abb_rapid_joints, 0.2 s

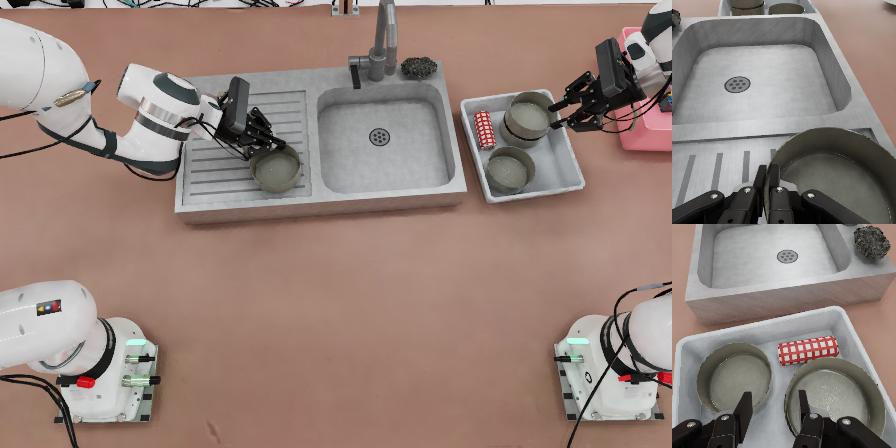R joints 6 9 -14 -133 52 125 -131, 502 -462 159, 5 62 -78, 100 -8 1, 43. L joints 14 26 -42 -131 -73 150 135, 462 171 112, -1 -77 -64, -100 2 0, 8. Camera -99 33 1037, 36 1 -93, 0 -100 -1
T_ROB_R: MoveAbsJ [5.8,9.1,-13.6,-133.5,52.2,125.2,-130.8], vmax, fine, tool0;
T_ROB_R: g_MoveTo 42.8;
T_ROB_L: MoveAbsJ [14.0,26.1,-41.7,-131.4,-72.8,150.2,135.1], vmax, fine, tool0;
T_ROB_L: g_MoveTo 7.5;

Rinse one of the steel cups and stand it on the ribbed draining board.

T_ROB_R: MoveAbsJ [4.8,12.9,-14.1,-129.6,50.6,123.1,-132.1], vmax, fine, tool0;
T_ROB_R: g_MoveTo 42.7;
T_ROB_L: MoveAbsJ [14.0,26.1,-41.7,-131.3,-73.0,150.3,135.2], vmax, fine, tool0;
T_ROB_L: g_MoveTo 0.1;
